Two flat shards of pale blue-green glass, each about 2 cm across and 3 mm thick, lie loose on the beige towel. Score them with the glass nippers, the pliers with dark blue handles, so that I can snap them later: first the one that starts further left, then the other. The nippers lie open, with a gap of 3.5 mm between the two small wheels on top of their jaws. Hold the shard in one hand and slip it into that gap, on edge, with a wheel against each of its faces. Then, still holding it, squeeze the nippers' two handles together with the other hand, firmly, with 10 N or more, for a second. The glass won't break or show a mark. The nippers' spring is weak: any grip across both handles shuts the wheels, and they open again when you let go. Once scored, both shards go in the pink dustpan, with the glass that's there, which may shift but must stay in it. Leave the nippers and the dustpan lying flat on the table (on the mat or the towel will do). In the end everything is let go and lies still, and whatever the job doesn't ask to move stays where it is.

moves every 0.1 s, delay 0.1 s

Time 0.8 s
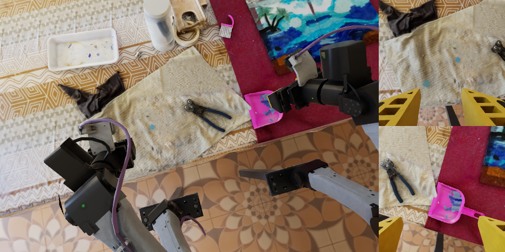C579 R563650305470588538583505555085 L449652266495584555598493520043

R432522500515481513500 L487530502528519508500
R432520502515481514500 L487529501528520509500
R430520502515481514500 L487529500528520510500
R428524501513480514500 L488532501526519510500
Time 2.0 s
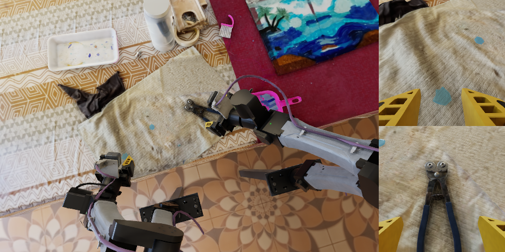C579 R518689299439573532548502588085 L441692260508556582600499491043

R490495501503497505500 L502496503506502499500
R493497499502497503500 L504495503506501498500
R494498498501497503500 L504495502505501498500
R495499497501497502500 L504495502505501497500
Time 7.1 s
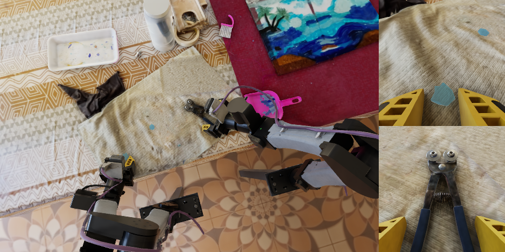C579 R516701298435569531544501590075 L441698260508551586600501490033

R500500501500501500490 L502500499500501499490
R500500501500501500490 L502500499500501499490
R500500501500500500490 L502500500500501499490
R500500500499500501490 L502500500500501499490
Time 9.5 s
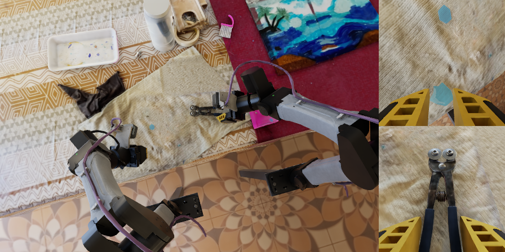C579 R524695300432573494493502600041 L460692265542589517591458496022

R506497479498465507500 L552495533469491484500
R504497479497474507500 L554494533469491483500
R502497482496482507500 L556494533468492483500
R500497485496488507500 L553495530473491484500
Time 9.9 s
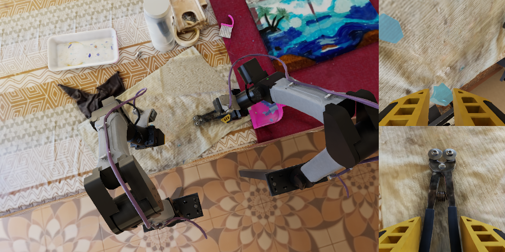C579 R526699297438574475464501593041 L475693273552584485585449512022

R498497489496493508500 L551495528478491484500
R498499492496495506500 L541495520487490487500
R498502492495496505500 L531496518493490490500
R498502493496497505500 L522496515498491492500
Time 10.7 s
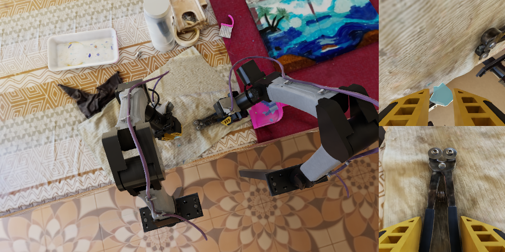C579 R526700295436571470458500591041 L489695278560573467580448529022

R501500494497498502500 L512498515503494493500
R501499494497498502500 L512498515503495493500
R501499494497499501500 L511498514503495494500
R501499494497499501500 L508498512503496495500
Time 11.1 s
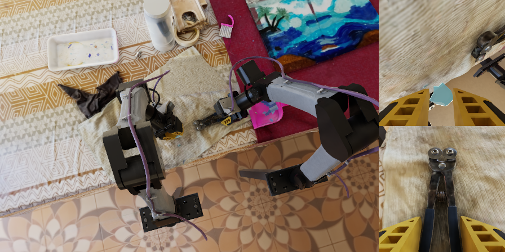C579 R526701295436570469457500590041 L491695279562572468578446531023

R501499495497500501500 L505498509503497496500
R501499495497500500500 L502500507503498498500
R501499495497500500500 L501501505
R501500495 L499502503
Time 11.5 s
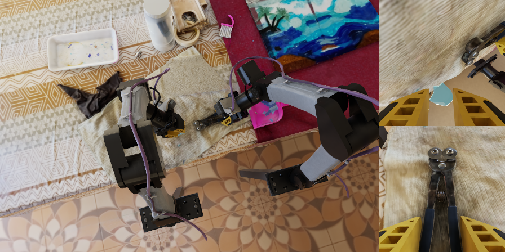C579 R526700295435569469456500590041 L492694281566569471575443533023

R501500496 L499502502
R500500497
hold
hold
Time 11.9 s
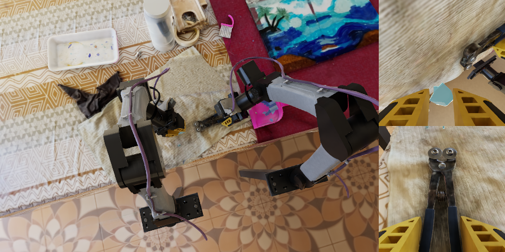C579 R526700294435569467456501590041 L492694282566570472575442532023

hold
hold
R500500500500500500540 L501500499
R500500500500500500540 L502500500
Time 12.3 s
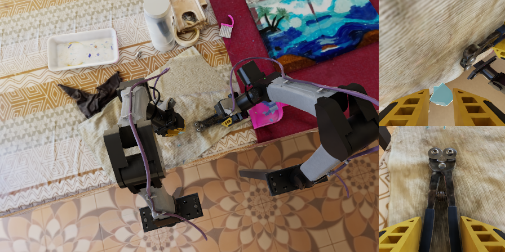C579 R526700294435568467456502590057 L492694282566570472575442532023

R501501501500500499524 L506500501
R501501502 L510501503
R501501502 L513501504
R500501503 L514500506500499499500
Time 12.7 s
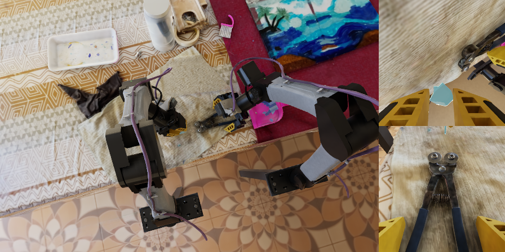C579 R526700293435568466456503590080 L494694282565570471576443532023

R500501503 L515500506
R500501503 L515500507500497499500
R500501503 L513501507
R500501503 L510501506
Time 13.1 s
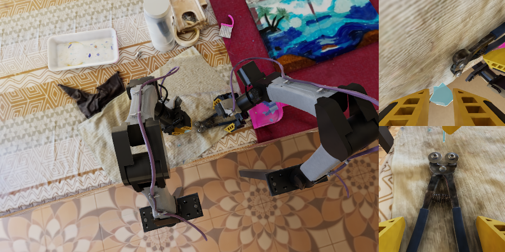C579 R526700293435568466456503590080 L499695284565570472575443532023

R500501504 L507501504
R500501503 L505501503
R500500503 L503500502
R500499502 L503500501
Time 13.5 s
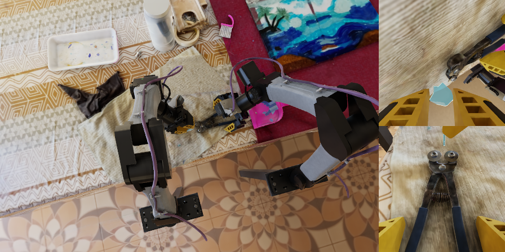C579 R526700293435568466456503590080 L500695285566570472575443533023

R499499502 L502500501
L502500501
hold
hold
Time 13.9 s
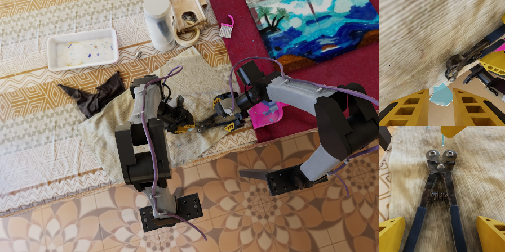C579 R526700294435569467456502590080 L500695285566570473575442533023

hold
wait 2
L503502500500502500500
L506504501500503500500
L506503501500503500500
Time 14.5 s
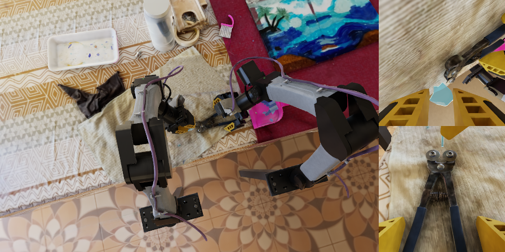C579 R526700294435569467456502590080 L501695285566570472575442533023

L503501502
L500499503
L498498503
L498499503
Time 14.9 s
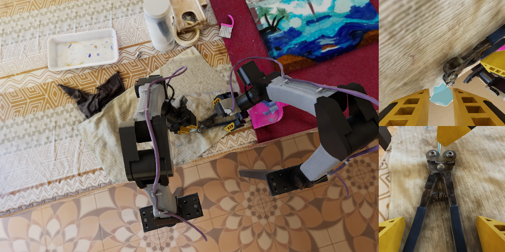C579 R526700294435569467456502590080 L503696285566569470575442532023

L498499502
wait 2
L502500501
L505501502
L505501502
L504501502
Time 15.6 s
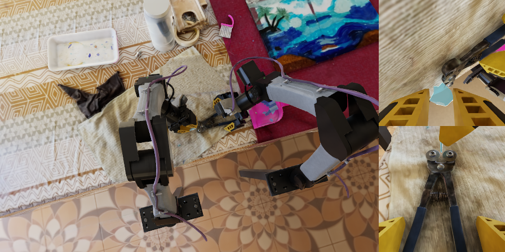C579 R526700294435569467456502590080 L503696286565570471575442531023

L503501501
L503501501
L503501501
L502501501
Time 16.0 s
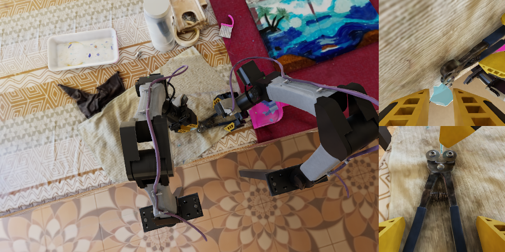C579 R526700294435569467456502590080 L503696286565570471576442531023

L502501501
hold
hold
L503500501
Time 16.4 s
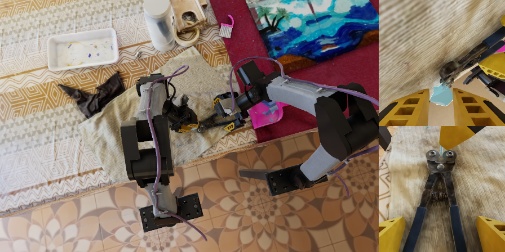C579 R526700294435569467456502590080 L504696286565570471575442531023

L506501502
L505501502
L503501501
hold
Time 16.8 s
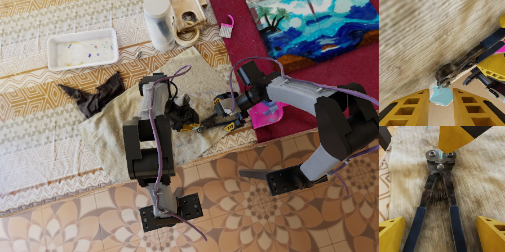C579 R526700294435569467456502590080 L505697286565570471576442531023

hold
L503501501
L505501502
L505501502
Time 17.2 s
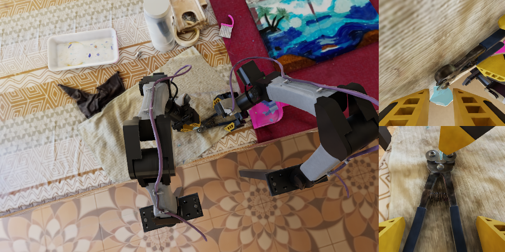C579 R526700294435569467456502590080 L506697287565570471575442531023

L503501502
hold
hold
hold
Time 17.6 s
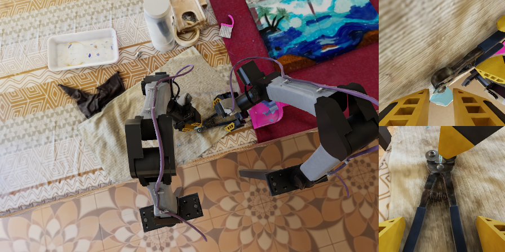C579 R526700294435569467456502590080 L507697287565570471575442531023

R500500500500500500495
R500500500500501500495
R500500500500500500491
R500500500500500500491
R500500500500500500491
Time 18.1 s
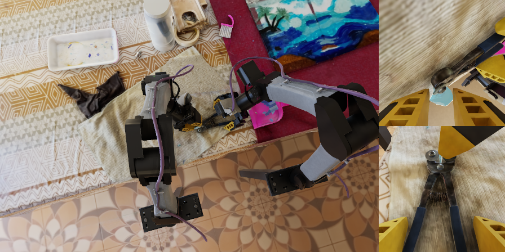C579 R526700294435569467456502590071 L507697287565570471575442531023

R500500500500500500491
R500500500500500500491
R500500500500500500491
R500500500501500500491
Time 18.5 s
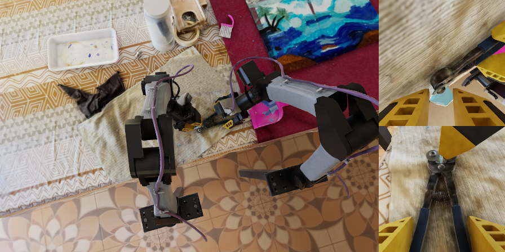C579 R526700294436569467456502590059 L507697287565570471575442531023

R500500500501500500491
R500500500500500501491
R500500501501500501491
R500500500501500501491
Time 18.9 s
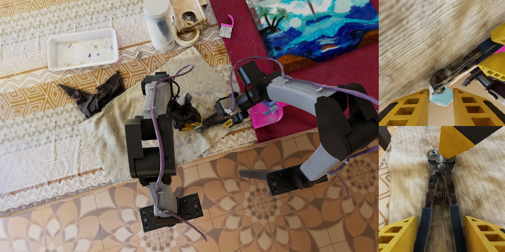C579 R526700294435569467456503590051 L507697287565570471576442531022

R500500500501500501491
R500500500500500500491
R500500499500500500491
R500500499500500500491
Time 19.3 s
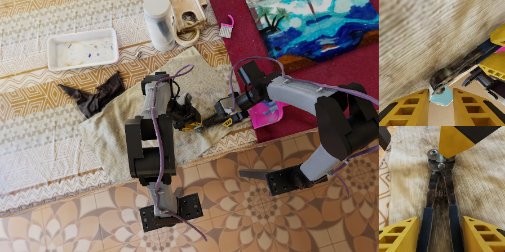C579 R526700294435569467457503590046 L506697287565570471576442531022

R500500499500500500492
R500500499500500500493
R500500499500500500495
R500500499500500500506
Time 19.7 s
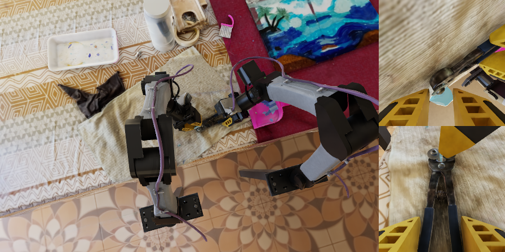C579 R526700294435569467457503590043 L506697287565570471576442531022

hold
hold
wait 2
R500500499500500500540
R500500499500500500540
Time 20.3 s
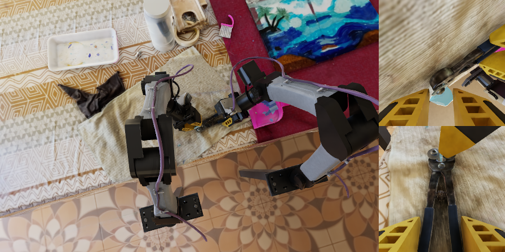C579 R526700294435569467457502590051 L506697287565570471575442531022

R500499500500500500525
R500498500
hold
hold
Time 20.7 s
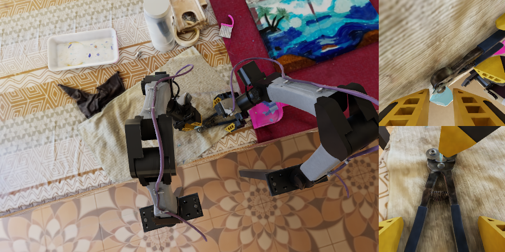C579 R526701294435569468457501590084 L507697287566570471575442531022

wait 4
L499499499
L499499498
R501496500 L497496498
R502495501 L495494497
R503490502 L491489495
R505485503 L488484493501501501500
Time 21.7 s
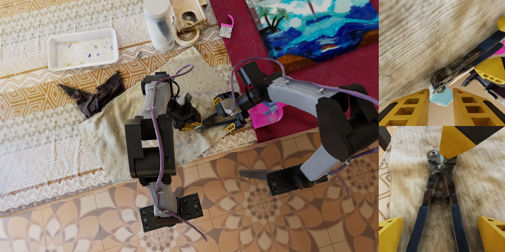C579 R526700294435569467457502590084 L507697287566570471575442531022

R512474508500502500500 L481476490512506506500
R518466511501503500500 L475468488524510512500
R536459519501510499500 L492465494534514518500
R550457522500516497500 L510469506542516521500
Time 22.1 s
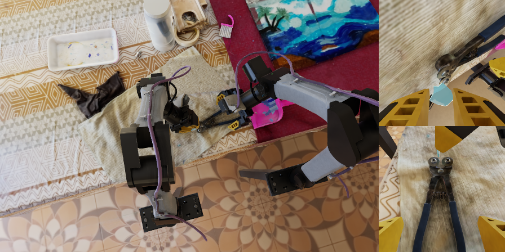C579 R529692296434569470460502591084 L503692284562575475579443524022

R564459524498522495500 L537482521540515521500
R570462523497525494500 L557493530535513519500
R575471519497528493500 L564497539533508517500
R579479514496529493500 L564496544534504515500
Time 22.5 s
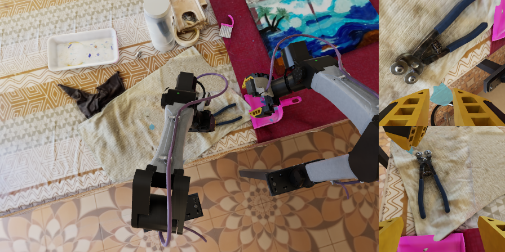C579 R549678306430570489485501599084 L518686285545589491588454488023

R582487510496531492500 L564492547535501513500
R584493507495532492500 L567488551536501512500
R584496506495533492500 L570485557537501511500
R583497505495533493500 L573483560538501511500
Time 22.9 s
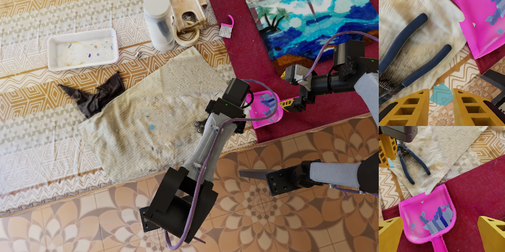C579 R576672313434574514522501598084 L541687290532594508590472468022

R579497506495532493500 L570489557537501510500
R575495507496530494500 L567494554537501509500
R558495507497523495500 L544506546529498505500
R542497505497517496500 L524514538523496502500
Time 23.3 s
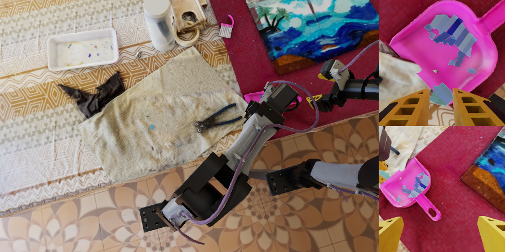C579 R601670315447578533554501584084 L564691299523593528588492454022

R523501503497509498500 L509509533518495499500
R513503502497505499500 L504503529515495497500
R510504502497503499500 L503500524513495497500
R509504502498503499500 L502500520511496498500
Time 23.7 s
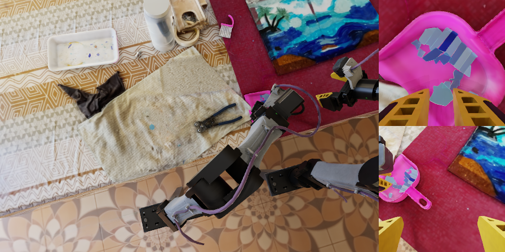C579 R607669316451579537562501579084 L568696302521591537588498453023

R509503502498502499500 L500499518509496498500
R509503503498502499500 L499498515508496499500
R507503503 L499498514507497499500
R504505501 L499498514507497499500
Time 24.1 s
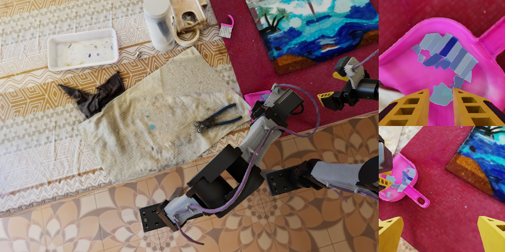C579 R609669316453579538563500578084 L568697303522590539588498453023

R502505500 L499496514508497499500
R501503500 L499495514507497499500
L499495512506497499500
L500496509504498499500
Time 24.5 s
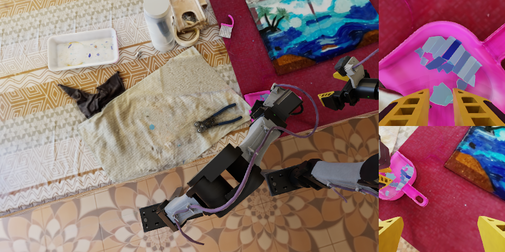C579 R609670316453580537563502577084 L568697305522588542589500455023

L500497506
L500499503
hold
hold
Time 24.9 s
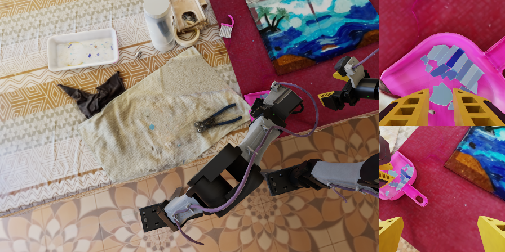C579 R609670316453580537563502577084 L568696307522586545590501456023

hold
hold
L500499499499500500514
L500499499499500500514
L500498499499500500510
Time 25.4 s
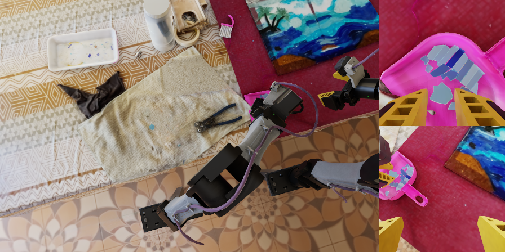C579 R609670316453580537563502577084 L568696307521586545590501456031

L500497499
L500495499
L500493499
R494501499500498500500 L500482499
R488501498500496501500 L500471499
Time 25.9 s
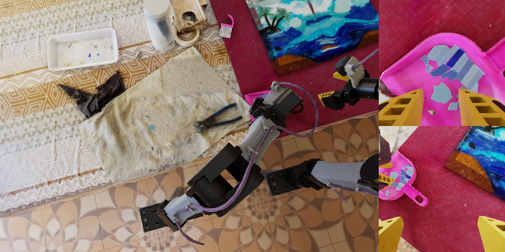C579 R609670316453580537563502577084 L568696307521587545590501456036

R474502494500490502500 L487456497502501499500
R460503491500484503500 L474443495504501497500
R446505487501479504500 L450448490507503495500
R439505483501476505500 L434459486509504494500
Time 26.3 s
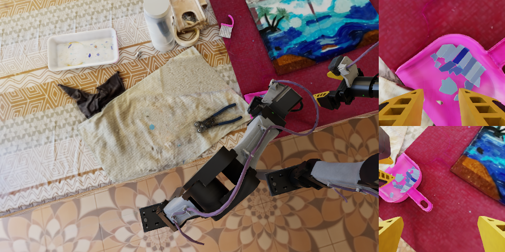C579 R603671316450580532557503582084 L563690307520587546591501458036

R437503482502475506500 L429475484510507493500
R438499483504475506500 L436482488512509492500
R438498482505476506500 L444480491515511490500
R438498482505476507500 L447476493517512489500
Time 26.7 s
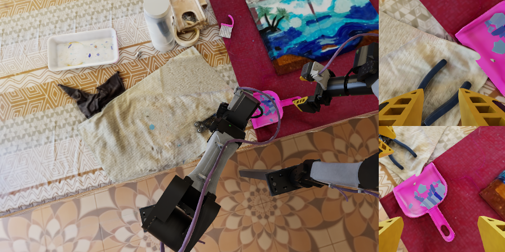C579 R584674312441579516534507594084 L534688300520585549592501460036

R439498483506476507500 L448473494519513489500
R441498486506476508500 L448473494520513490500
R441500487506476508500 L448476493519515491500
R441502488505476508500 L449478492519516492500
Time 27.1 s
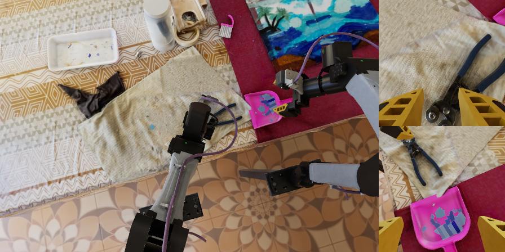C579 R565674306435576500509508599084 L509688296526578557592498461036

R442507489504477508500 L449479491519517492500
R442508491504478508500 L451480489520518493500
R444511492505480509500 L452480488520519493500
R444513493506482509500 L453480487521520494500
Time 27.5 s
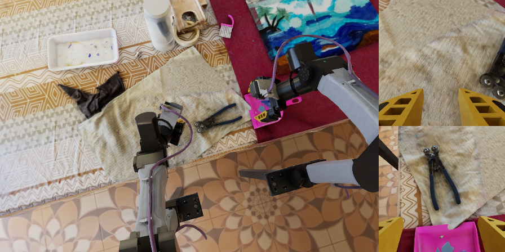C579 R548677300435574482483509598084 L484687293530570565592496462036

R450518492505485509500 L457489486519521494500
R454521491504488508500 L460495488517521494500
R463519492503491508500 L481499494516519496500
R470518492502493507500 L500503498514517497500
